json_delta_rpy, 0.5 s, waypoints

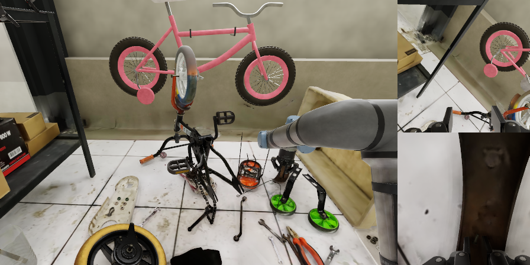R 642 -580 28, 3 0 -100, -62 -79 -2, 17. L 444 283 736, 84 4 -55, 38 -76 52, 48. Camera -127 -11 705, 88 -15 -45, -17 -99 0

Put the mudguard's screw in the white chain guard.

{"right": {"position": {"x": 0.1, "y": -0.3, "z": -12.3}}}
